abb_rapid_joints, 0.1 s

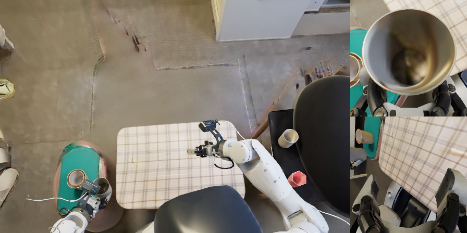R joints -72 -52 58 -108 -17 19 62, 415 -64 227, 30 65 -70, 32 -76 -56, 95. L joints 129 -34 -76 -97 56 -8 11, 296 349 110, 73 -38 -57, -48 -88 -3, 77. Camera 58 41 1375, 41 -2 -91, -7 -100 -1
T_ROB_R: MoveAbsJ [-72.4,-51.8,57.9,-107.7,-17.5,19.0,62.5], vmax, fine, tool0;
T_ROB_R: g_MoveTo 94.6;
T_ROB_L: MoveAbsJ [128.5,-33.9,-75.7,-96.9,55.6,-7.8,10.8], vmax, fine, tool0;
T_ROB_L: g_MoveTo 76.7;

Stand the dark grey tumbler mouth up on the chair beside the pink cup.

T_ROB_R: MoveAbsJ [-73.9,-50.5,58.0,-108.6,-17.5,14.8,60.9], vmax, fine, tool0;
T_ROB_R: g_MoveTo 95.9;
T_ROB_L: MoveAbsJ [125.9,-33.7,-73.8,-98.8,56.8,-9.4,8.5], vmax, fine, tool0;
T_ROB_L: g_MoveTo 74.6;
